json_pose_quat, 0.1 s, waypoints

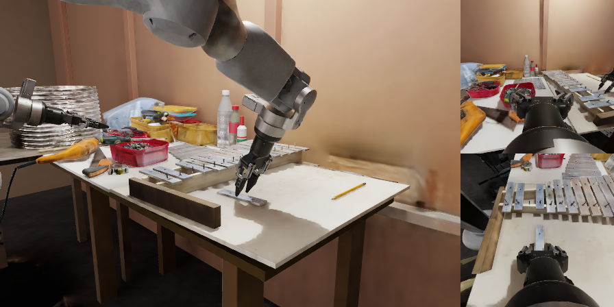R 566 -247 32, -2 44 -90, 100 6 0, 38. L 423 225 169, 95 -13 -27, -13 -99 -1, 102. Camera -57 -851 334, 67 70 -23, 72 -69 0
{"right": {"position": [0.566, -0.247, 0.032], "rotation": [0.162, -0.669, -0.708, -0.155], "gripper": 0.038}, "left": {"position": [0.423, 0.225, 0.169], "rotation": [0.038, 0.794, -0.055, 0.604], "gripper": 0.102}}

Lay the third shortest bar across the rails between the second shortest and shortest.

{"right": {"position": [0.566, -0.247, 0.023], "rotation": [0.159, -0.668, -0.711, -0.154], "gripper": 0.036}}
